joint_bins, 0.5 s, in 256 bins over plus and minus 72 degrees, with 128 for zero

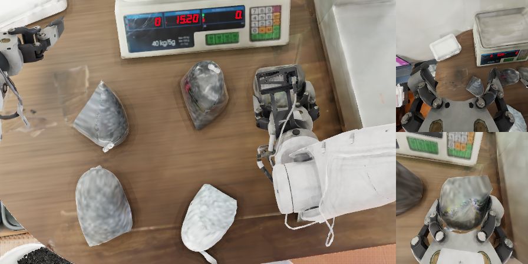R joints 17 -75 -65 -108 81 37 -56, 470 -175 39, 80 -6 -59, 3 -99 15, 98. L joints 55 -68 -82 -113 66 9 -80, 555 244 288, 81 -11 -58, -15 -99 -3, 120. Camera 231 19 875, 21 -3 -98, -12 -99 0

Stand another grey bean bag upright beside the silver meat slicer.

138 128 128 120 132 129 129 124 128 128 128 128 128 128 128 255
